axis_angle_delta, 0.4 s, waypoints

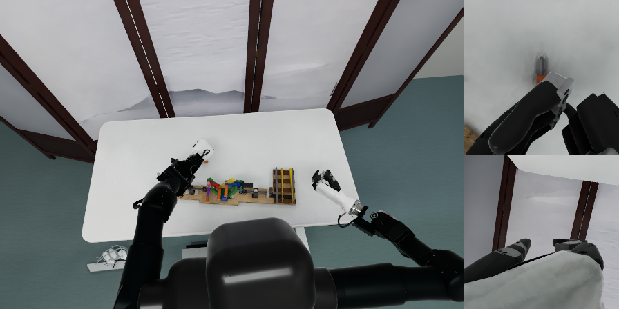R 391 -347 219, 94 -18 -29, 13 97 -18, 26, tips -18 139 186, -14 181 189, -25 143 149, -46 148 144, -68 151 138. L 573 106 27, 1 1 -100, 76 -65 0, 23, tips 44 120 189, 45 183 194, 49 130 149, 69 135 140, 89 138 130. Camera -7 12 1143, 47 -3 -88, -7 -100 0

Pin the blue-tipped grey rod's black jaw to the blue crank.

right position: 0.0 0.0 0.0; rotation: -0.24 0.22 -0.94 0.1; gripper: 2.7; thumb: 0.0 0.1 0.0; index: 0.0 0.0 0.0; middle: 0.0 0.0 0.0
left position: -0.2 -0.2 -2.1; rotation: 0.11 0.61 -0.79 0.4; gripper: 2.9; thumb: 0.0 0.0 0.0; index: 0.0 -0.1 0.0
